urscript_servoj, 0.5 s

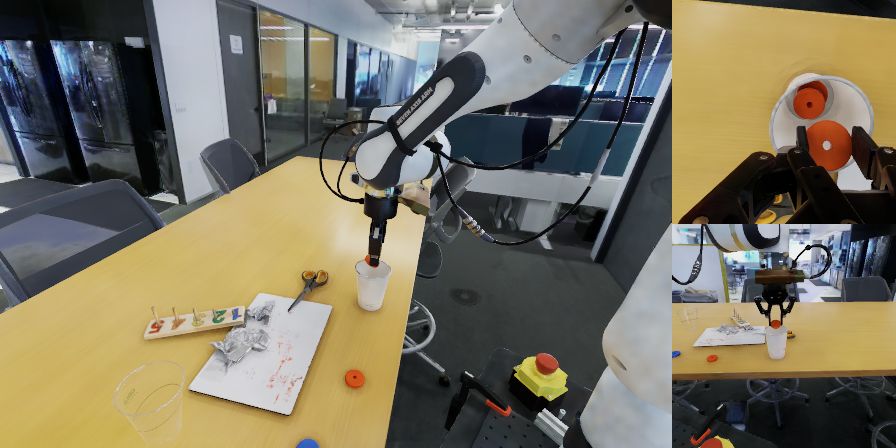R joints -19 2 4 -135 0 138 -44, 492 -130 140, 0 0 -100, -49 87 0, 37. Camera 115 451 547, 59 -68 -42, -74 -67 3
servoj([-0.3375, 0.0410, 0.0782, -2.3506, -0.0027, 2.4086, -0.7685])
rq_move(148)

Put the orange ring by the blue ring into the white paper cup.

servoj([-0.3375, 0.1472, 0.0756, -2.3693, -0.0166, 2.5325, -0.7598])
rq_move(255)
